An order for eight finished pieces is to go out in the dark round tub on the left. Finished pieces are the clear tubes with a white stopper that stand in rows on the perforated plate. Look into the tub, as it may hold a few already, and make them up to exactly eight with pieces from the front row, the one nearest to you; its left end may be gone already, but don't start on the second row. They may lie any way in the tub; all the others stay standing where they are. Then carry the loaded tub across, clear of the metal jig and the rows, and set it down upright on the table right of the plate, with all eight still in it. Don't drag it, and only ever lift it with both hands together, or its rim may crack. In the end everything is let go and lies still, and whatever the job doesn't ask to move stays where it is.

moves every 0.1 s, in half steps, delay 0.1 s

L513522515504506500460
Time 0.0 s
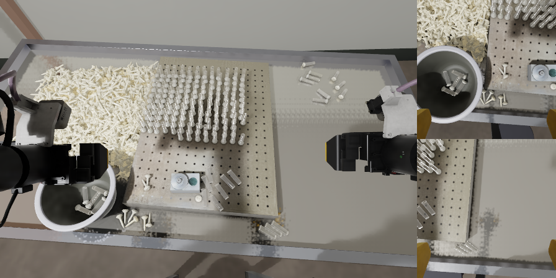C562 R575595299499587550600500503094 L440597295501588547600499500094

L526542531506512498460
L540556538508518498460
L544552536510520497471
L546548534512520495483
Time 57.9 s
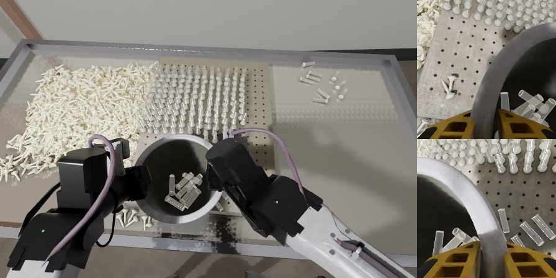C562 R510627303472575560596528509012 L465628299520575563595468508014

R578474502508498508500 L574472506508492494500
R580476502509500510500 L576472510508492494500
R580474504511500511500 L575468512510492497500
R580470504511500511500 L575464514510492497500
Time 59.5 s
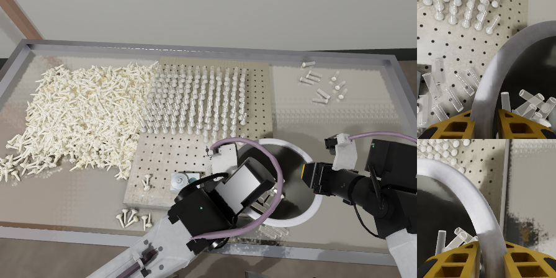C562 R567629301473577558595530504013 L522631298523576560595469503013

R581452520522498505500 L577450524516490495500
R579452520522498505500 L575452524516490495500
R579456520520498505500 L575456524514490495500
R579460518520498505500 L577458524514490497500
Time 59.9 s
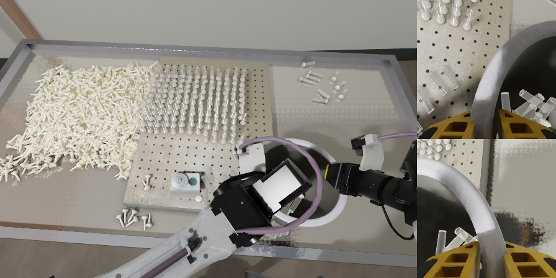C562 R581629301473577558595531503013 L536631298523576560595469502013

R579462518522498505500 L575460524516490497500
R579468518522498505500 L575466524516490497500
R579472518522498505500 L575470524516490495500
R577474518522498505500 L573472524516490497500
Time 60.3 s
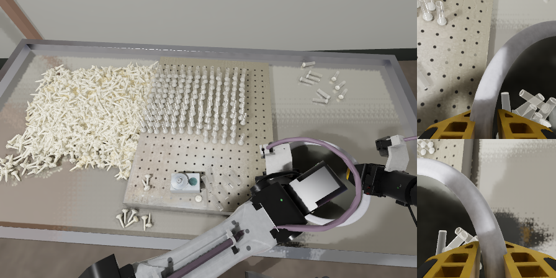C562 R594630301474577559595531502013 L548632299524576560595469501013

R575484518522498505500 L571480524514490497500
R575490518522498505500 L571486524516490497500
R573492518522500505500 L569490524516490497500
R565504517522500505500 L561502525516490497500
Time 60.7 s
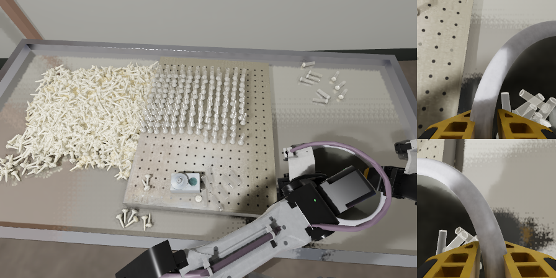C562 R609635301474577558595531502013 L563637299524576560595469501013

R559514519524500505500 L555512527516492497500
R553518519524500505500 L549516527516492497500
R541526518522500505500 L537526526516492497500
R527528517522500505500 L523528525516492497500
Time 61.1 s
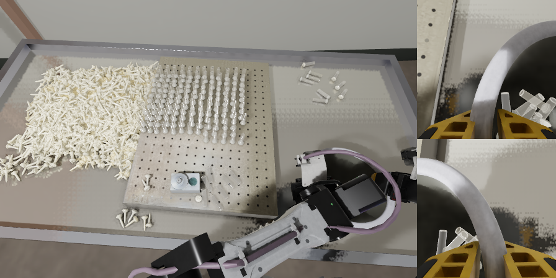C562 R617644301474577559595532501013 L572645299524576560595469501013

R515528517522500507500 L513526523516492499500
R505528510520500509500 L503522518512492501500
R502526506518502509500 L497518516510494503500
R500520506518502509500 L495512516510494501500
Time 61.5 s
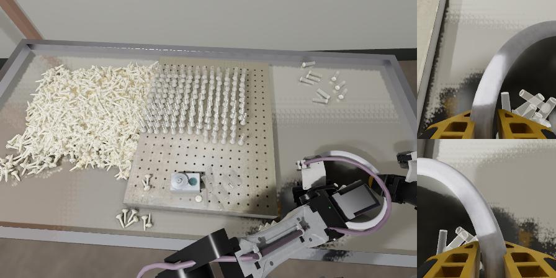C562 R621652302474576560595530503013 L576654300525574562595468501013

R498512508518502509500 L493508514512494501500
R498506508518502509500 L495502514512494501500
R498504508518502509500 L493498516510494501500
R500500506518502509500 L493494516510492501500
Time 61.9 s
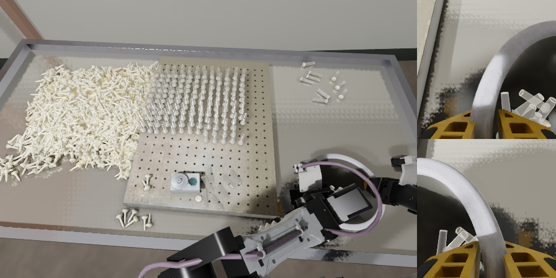C562 R621657302474575560595530503013 L576659300525574562595468501013

R500500506516502509500 L495494516510494501500
R500500508516502507500 L495496516510494501500
R500504506516502507500 L495502514510494501500
R500504504514502507500 L495500510508494500500
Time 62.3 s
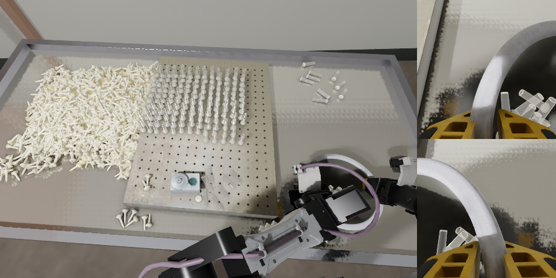C562 R621658302474574562595531504013 L576660300525573563595468500013

R498504502512502509500 L496500508506494500500
R498504500510502508500 L496500508504496500500
R500504500510504508500 L495500510504496500500
R500504500510504508500 L496500508504496500500
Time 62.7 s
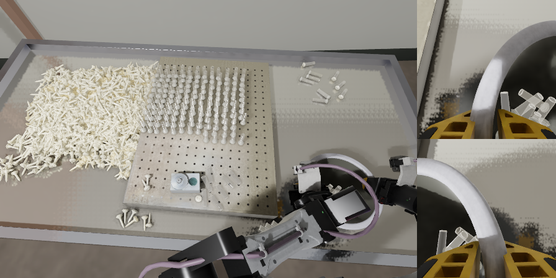C562 R621658303473573563595531505013 L576660300525572565595467500013

R498504498510504508500 L496500506
R498502498508502506500 L496500506
R498502500506502506500 L496500506
R498500500506502506500 L496500506
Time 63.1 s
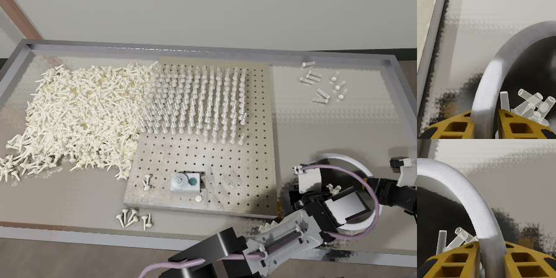C562 R621659303473572564595531505013 L576660300525572565595468499013

R498500500506502504500 L496500506
R498500500504502504500 L498500506
L498500506
L498500506
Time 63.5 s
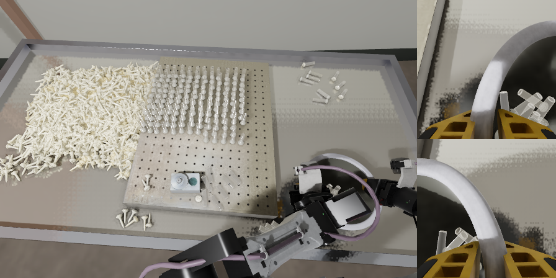C562 R621659302472571565595532505013 L576660300524571566595469499013

R498498500502502504538 L498502506498496498538
R498498500502502502538 L498500506498496498538
R496498500500496498520 L498500504502502504520
R494498504500492494500 L502500496503510510500
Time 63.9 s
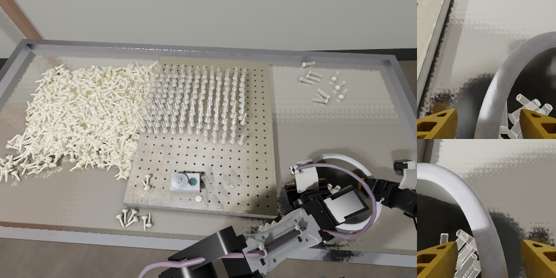C562 R622659302472569567593536501049 L575660302523571566593464506050

R496496504500492492500 L506498492503512510500
R496498504500492494500 L506498492503512510500
R502482492500494494500 L503482484504510508500
R509468480500496494500 L499466476504508506500
